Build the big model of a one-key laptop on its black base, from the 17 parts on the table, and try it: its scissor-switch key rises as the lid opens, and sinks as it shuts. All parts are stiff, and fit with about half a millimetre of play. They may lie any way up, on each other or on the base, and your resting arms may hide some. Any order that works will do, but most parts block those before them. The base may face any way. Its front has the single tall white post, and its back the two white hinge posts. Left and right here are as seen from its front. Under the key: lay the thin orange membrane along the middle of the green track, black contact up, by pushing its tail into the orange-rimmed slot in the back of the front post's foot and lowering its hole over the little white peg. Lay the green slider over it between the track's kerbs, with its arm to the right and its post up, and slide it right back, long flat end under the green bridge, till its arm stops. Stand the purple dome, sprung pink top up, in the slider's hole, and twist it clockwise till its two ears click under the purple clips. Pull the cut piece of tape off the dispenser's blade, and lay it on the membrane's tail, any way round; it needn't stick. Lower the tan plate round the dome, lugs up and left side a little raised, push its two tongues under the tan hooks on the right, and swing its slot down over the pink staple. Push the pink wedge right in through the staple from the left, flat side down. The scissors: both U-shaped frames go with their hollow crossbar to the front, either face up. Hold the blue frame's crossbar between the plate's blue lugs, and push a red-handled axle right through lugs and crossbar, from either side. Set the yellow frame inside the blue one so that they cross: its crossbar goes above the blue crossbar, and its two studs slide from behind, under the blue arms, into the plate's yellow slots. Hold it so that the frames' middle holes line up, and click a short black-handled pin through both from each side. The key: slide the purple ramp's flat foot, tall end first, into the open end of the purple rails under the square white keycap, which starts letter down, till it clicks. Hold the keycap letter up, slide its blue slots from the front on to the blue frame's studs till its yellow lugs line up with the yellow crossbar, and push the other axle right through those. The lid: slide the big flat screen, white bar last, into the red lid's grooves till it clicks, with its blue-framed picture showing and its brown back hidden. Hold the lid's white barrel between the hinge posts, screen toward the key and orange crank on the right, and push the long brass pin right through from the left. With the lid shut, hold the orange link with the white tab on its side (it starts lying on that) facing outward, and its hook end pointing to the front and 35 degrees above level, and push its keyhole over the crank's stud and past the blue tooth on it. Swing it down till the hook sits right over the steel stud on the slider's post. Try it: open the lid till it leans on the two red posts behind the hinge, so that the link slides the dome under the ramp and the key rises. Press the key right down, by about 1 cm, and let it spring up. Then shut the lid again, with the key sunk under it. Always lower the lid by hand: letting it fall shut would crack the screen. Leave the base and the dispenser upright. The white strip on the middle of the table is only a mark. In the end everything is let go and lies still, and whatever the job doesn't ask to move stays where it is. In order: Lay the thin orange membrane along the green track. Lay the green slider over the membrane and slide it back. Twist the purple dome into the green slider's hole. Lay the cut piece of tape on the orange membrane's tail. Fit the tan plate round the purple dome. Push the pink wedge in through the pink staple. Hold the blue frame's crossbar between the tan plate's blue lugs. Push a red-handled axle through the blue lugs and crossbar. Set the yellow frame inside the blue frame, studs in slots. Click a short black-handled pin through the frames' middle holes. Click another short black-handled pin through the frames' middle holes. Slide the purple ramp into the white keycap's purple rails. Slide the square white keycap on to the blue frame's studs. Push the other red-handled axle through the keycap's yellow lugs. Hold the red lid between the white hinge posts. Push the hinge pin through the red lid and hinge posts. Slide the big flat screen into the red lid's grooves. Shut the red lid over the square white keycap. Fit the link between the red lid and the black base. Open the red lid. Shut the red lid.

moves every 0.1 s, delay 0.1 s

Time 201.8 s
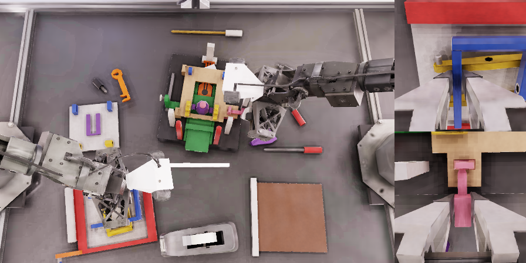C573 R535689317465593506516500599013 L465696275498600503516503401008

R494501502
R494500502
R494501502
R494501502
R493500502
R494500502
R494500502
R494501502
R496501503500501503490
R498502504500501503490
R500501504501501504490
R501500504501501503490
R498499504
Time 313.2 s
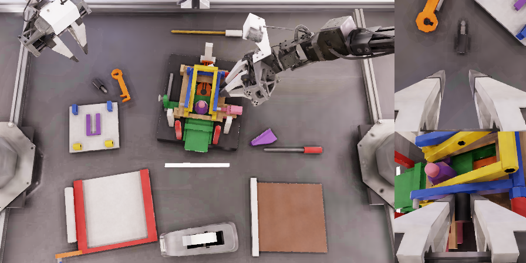C573 R522686328419555479512550586013 L442681348533589468431499428022

L494515498497503497500
L494514498497504497500
L495512498497501499500
L496509497496499500500
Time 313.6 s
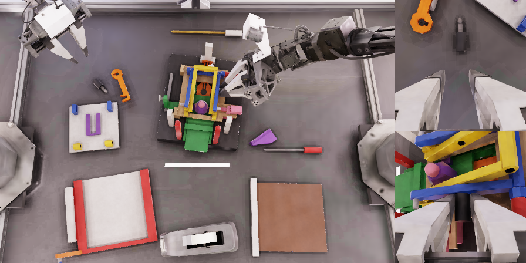C573 R522686328419555479512550586013 L442683348533588465425502434022

L497507497497498501500
L497507497497497501500
L497506498497497501500
L497507498497497501500
L497506498497497501500
L497506497497497501500
L498506497497497501500
L497507498497497501500
L497506498497497501500
L498506498497497501500
L498506498497497500500
L497506498497497501500
L497506498497497501500
L498506498497497501500
L497506498497497501500
L500516492496496501507
L503525487494494501507
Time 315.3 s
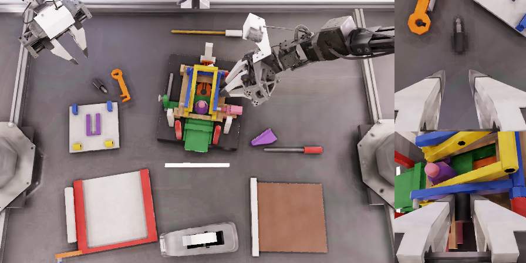C573 R522686328419555479512550586013 L442684348534587465425502434024

L507533484495494501500
L508534483496496501500
L507528485497497501500
L505524486497498501500
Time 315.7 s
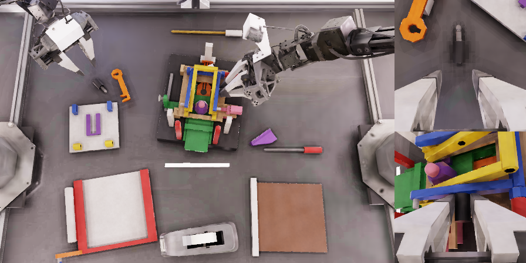C573 R522686328419555479512550586013 L444693344535587465428501431028

L504522488496497501500
L502520488496497501500
L501518489497498501500
L501516490497498502500
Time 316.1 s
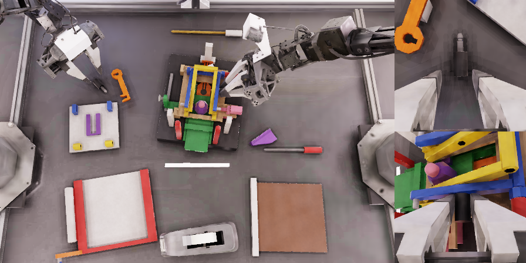C573 R522686328419555479512550586013 L446698343535587465428501431028

L501515490497498502500
L499514491497497502500
L498511492497498501500
L497509492496498501500
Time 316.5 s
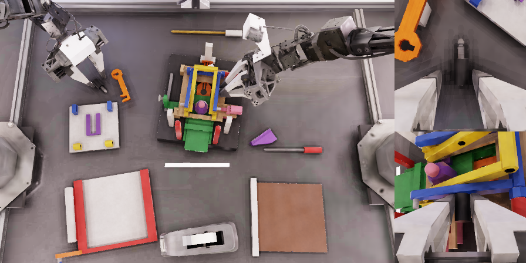C573 R522686328419555479512550586013 L448700342535587465428501431028

L497505496498498501500
L497502499
L497502498
L497503498
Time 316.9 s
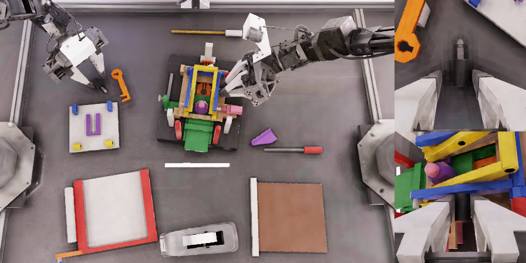C573 R522686328419555479512550586013 L447700341535587464427501431028

L498503499
L498503499
L498503499
L498503499
L498502499
L498502499
L498503499
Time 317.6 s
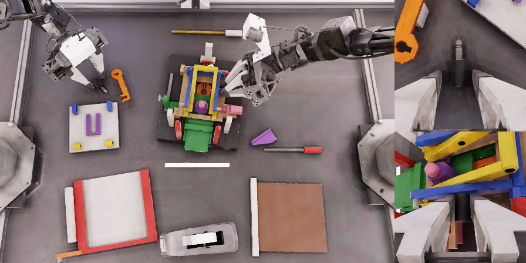C573 R522686328419555479512550586013 L447700341534587464427500431028

L499502500
L498503499
L498503498
L498503499
L498502499499498501477
L498502499499498501477
L498503499499499501488
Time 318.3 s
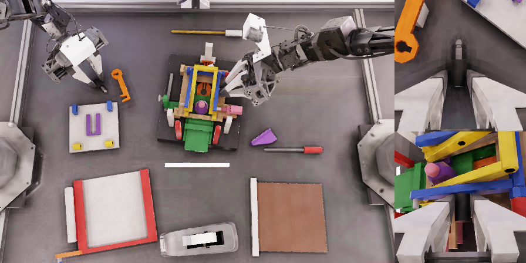C573 R522686328419555479512550586013 L447700341534587464428500431013

L498502499499499500493
L498502499499498500493
L498503499499498501493
L499503499
L498503499
L498503499
L498503499
L499502499
L498502499
L499502498
L499502499
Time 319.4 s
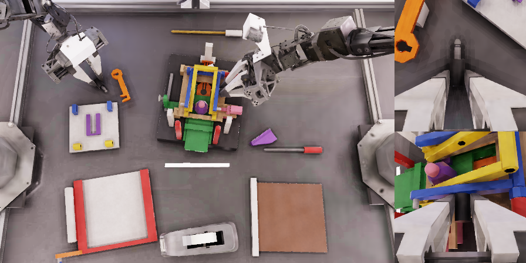C573 R522686328419555479512550586013 L447700341534587464428500431013

L498503499
L498503498
L498503498
L498503498
L498502498
L499502499
L498502498
L498503498
L499502499
L499502498
L499502499
L498502498
L498502498
L499502499
L498502498
L499502499
L498503498
L499503498
L499493499
L498484499500500500490
L503470499500498500490
L507461500499496500490
L517458499497492501490
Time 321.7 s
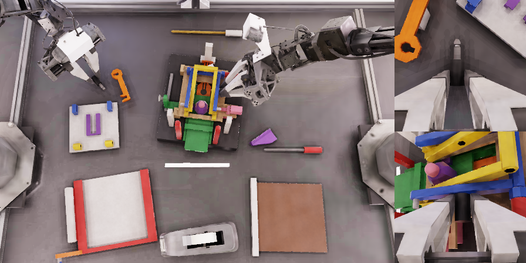C573 R522686328419555479512550586013 L447692341535587465430499428013

L525458496496489501490
L529471495496486501490
L530482495495485501490
L536492496495485501490
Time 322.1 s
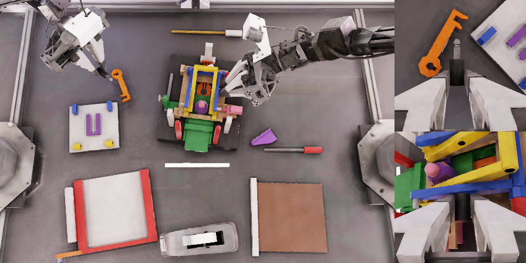C573 R522686328419555479512550586013 L456682339537586465443491418013

L541495495495485501490
L530499496497490500490
L531499496496490501490
L535499497495487501490
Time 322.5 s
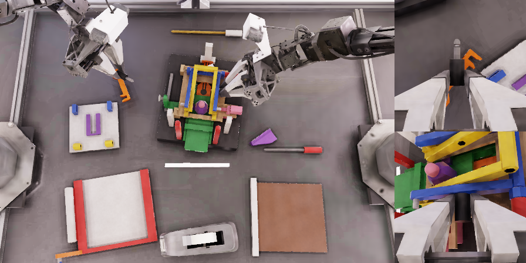C573 R522686328419555479512550586013 L466681337540585467456486411013

L536500497496488501490
L537500495496488501490
L535500495495488501490
L527499497497491500490
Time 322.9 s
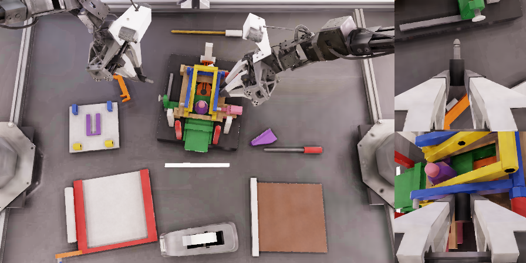C573 R522686328419555479512550586013 L478681335543585468471479407013

L523502498498493500490
L520506499498493500490
L520506500498493500490
L517504500498494500490
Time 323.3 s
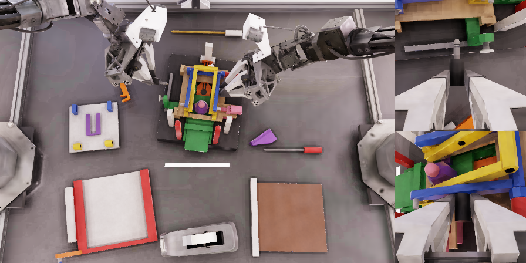C573 R522686328419555479512550586013 L484683334544584469479476405013

L514504500499495500490
L511505501499496499490
L510505501499497499490
L510505501499496500490
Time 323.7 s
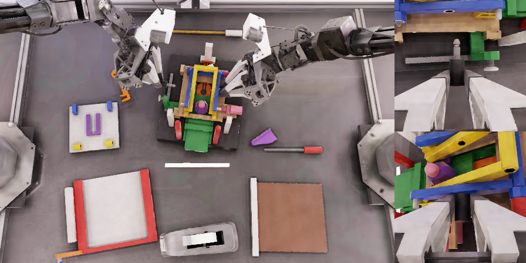C573 R522686328419555479512550586013 L487685333545584470483474405013

L510505500499496500490
L507503501
L503501503
L502499503
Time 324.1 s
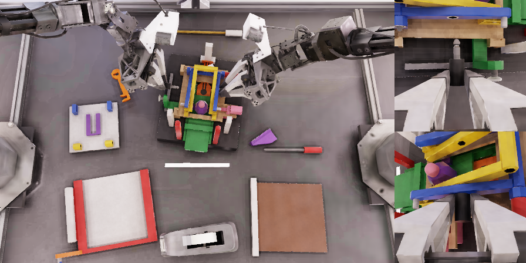C573 R522686328419555479512550586013 L489686333545584470486473405013

L502499503
L502500503
L502499503
L502500503
L502499503
L502499503
L502499502
L502500502
L502500502
L502500502
L502500503
L502499502
L502499502
L502500503
L507499502
L511499502
L513499502501500498490
L510499501
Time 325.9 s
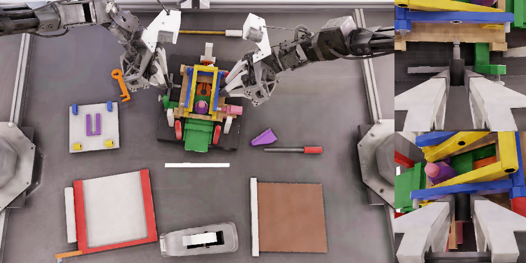C573 R522686328419555479512550586013 L491686333546584470487473405013

L509499501
L511498501
L510499502
L507499502
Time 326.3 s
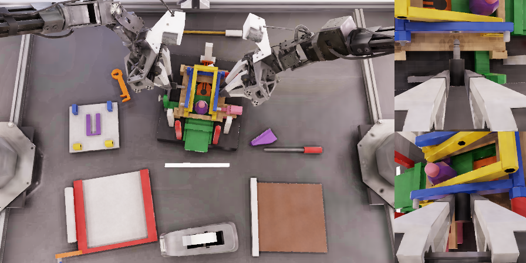C573 R522686328419555479512550586013 L493686333546584470486474405013

L505499502
L504499502
L504499502
L501500502
L499499503
L499500503
hold
hold
L500499502
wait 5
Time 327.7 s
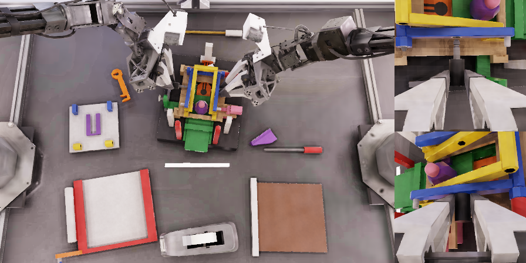C573 R522686328419555479512550586013 L493686333546583470486474404013

L498500501
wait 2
L500499502
L500499502
L505498500
L507498500500501500490
L508497500
L509498499
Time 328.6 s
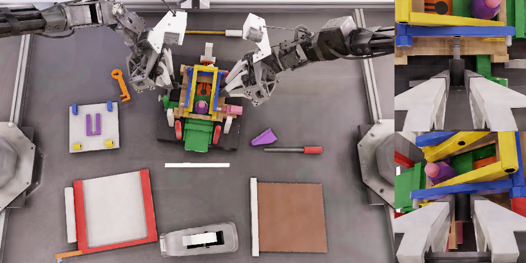C573 R522686328419555479512550586013 L494686333547583470486474404013

L510499499
L511500498
L512499498
L511499500
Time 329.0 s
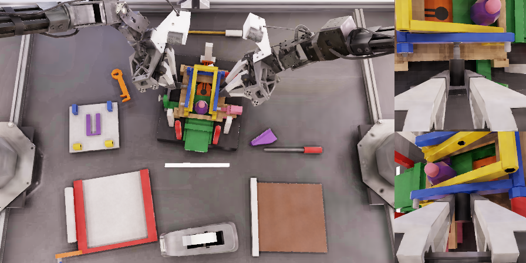C573 R522686328419555479512550586013 L495686333546584470485474405013

L508499500
L504500500
L501500501500499500490
hold
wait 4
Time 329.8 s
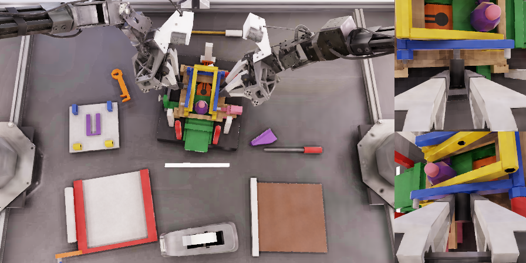C573 R522686328419555479512550586013 L496686333546583470486474405013

hold
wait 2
L502501500
R499500500 L504500499
L505500499
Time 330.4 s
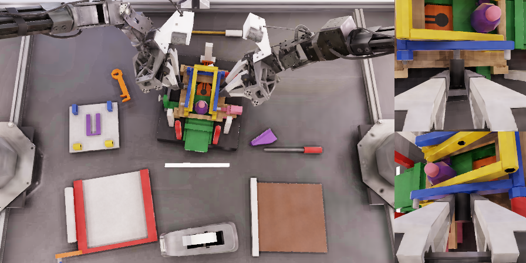C573 R522686328419555479512550586013 L496686333546583470486474405013

L507500499
R498500500 L507499499
R498500500 L507499499
R498500500 L507500499
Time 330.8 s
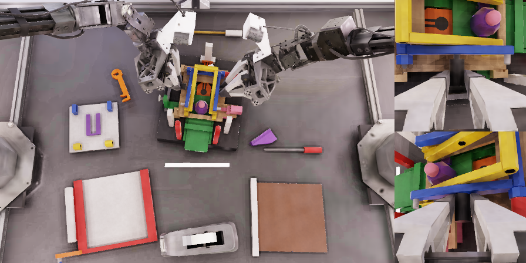C573 R522686328419556479512550586013 L498686332546583470487473405013

R498500501 L507500499
R497500501 L505500500
R498501499 L504499500
R497500501 L504499500
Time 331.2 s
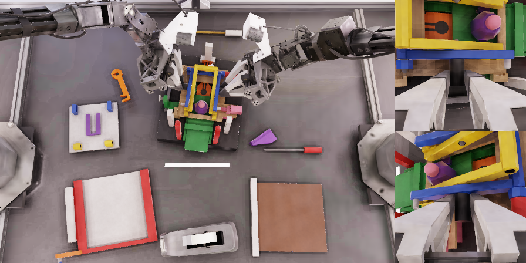C573 R522686328419556479512550586013 L499686332546584470487473405013

R498500500 L504500500
R498500500 L504500500
R497500501 L504500499
R497500500 L504500499
R498500499 L505499500
R498500500 L504500499
R498500500 L504499500
R497500500 L504500500
R497500500 L504500500
R497499500 L504500500
R497499500 L504499499
R497499500 L504500500
R499500500500500499514 L501500500501501499514
R500501500500500499511 L499500500501501499511
R500500500500500500508 L499500500501501499508
R501500503 L498500498
R501501503
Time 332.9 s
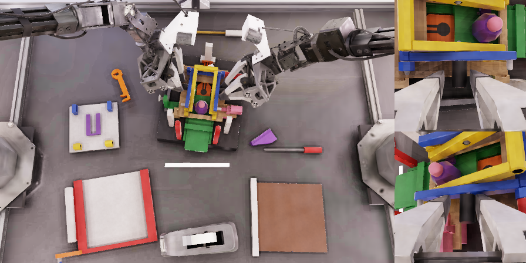C573 R522686327420555478512550586023 L499686333547583471487474404023

R502501503 L498499498
R501501504 L499499499
R501501503
R502501503
R501501503
R501501503
R501500503
R501501503
R501501503
R502501503
R501501504
R501500504
R510497505 L495492503500500500507
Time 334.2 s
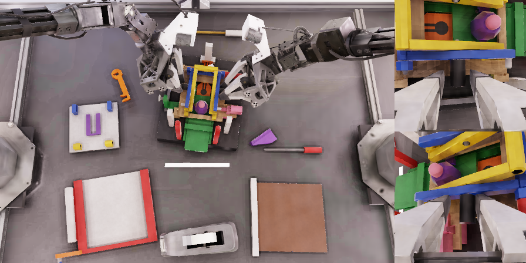C573 R522686327420555478512551585023 L499686332547583470486474404023

R519494507500500499500 L490484507500499501507
R526488507501503497500 L485477508501500501500
R528483506502505496500 L482473507502502502500
R525482492504508495500 L483475497506508503500
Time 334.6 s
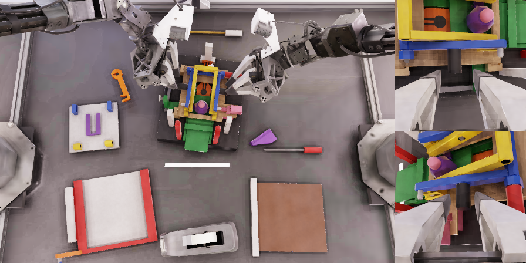C573 R528681330420557482515549586023 L494679334545584470484475405029

R520482481505512495500 L484479487509512505500
R516490476505515494500 L485485481511515506500
R513497476504516493500 L485492477511517507500
R518504478503519492500 L485499480511517508500
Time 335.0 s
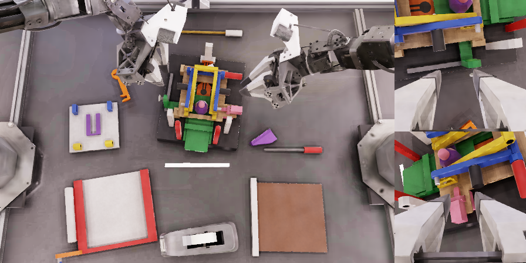C573 R534675323422562499533543584023 L488673329536590474470485406029

R522505478504521492500 L486501483512517508500
R524506472505520493500 L485502482512517508500
R526505467505519494500 L483502481512517508500
R519506477503513496500 L489502486508512505500
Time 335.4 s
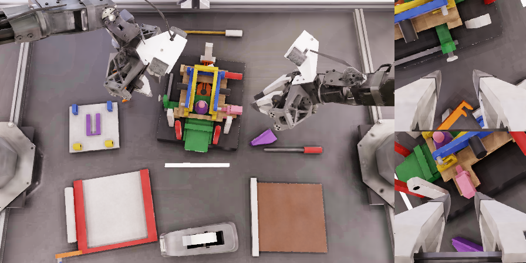C573 R541675314428567520556538574023 L483672323523596482452495412029

R517506476504508497500 L489504486508511505500
R517506474505507498500 L486504486510513506500
R513506477505504498500 L490503488508510505500
R512508480506505497500 L489503485508511506500
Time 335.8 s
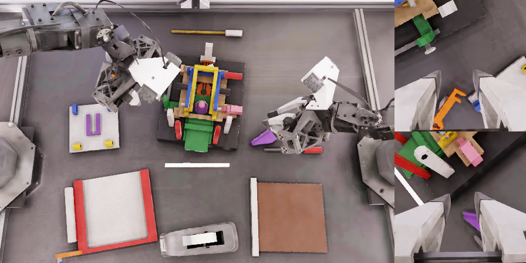C573 R545675304431566528562536569023 L479672318516598489440500420029

R514511485508511496500 L486503483509513507500
R515519481512510493500 L483503481511515508500
R514526479515508490500 L482504479512517508500
R512529487518508489500 L482505478513517508500
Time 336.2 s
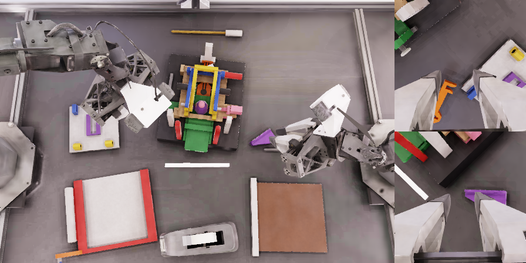C573 R550680297439567542573526563023 L473672313508600499427505432029

R507526492521508491500 L482504480513516508500
R503520495520507494500 L483504480513516508500
R502517496520506495500 L482504481513517508500
R500510499513503497500 L485505484513517509500
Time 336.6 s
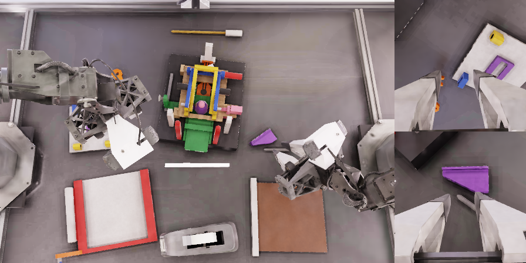C573 R553689294451562561581505559023 L467672305501599513414508449029

R499504501508501499500 L488504488513516509500
R499500502504500500500 L487508488513515509500
R499500502 L486510485512516508500
R498499501 L487515485511514507500
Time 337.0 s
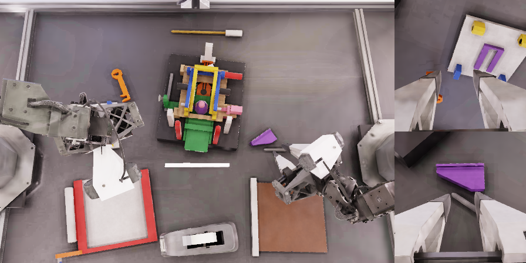C573 R553690294453560565582502558023 L462673300496596527405505468029

R499500502 L490516489509511505500
R498500501 L492516492508509505500
R498500501 L494515494507507504500
R498500501 L496512497505504504500
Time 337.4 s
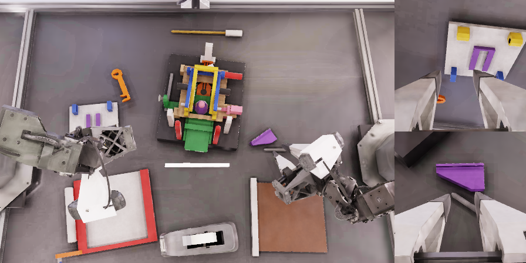C573 R553690294453560565582502558023 L459677297497593536402504480029

R498500501 L497511497504504504500
R498499500 L497512498505504504500
L497513497505505504500
L497512496505506504500
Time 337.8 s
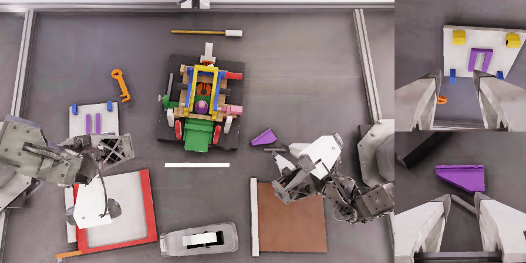C573 R553690294453559566581501558023 L458679295496592539401502485029

L497512498505505504500
L498510499504503503500
L499507501503501502500
L500505501
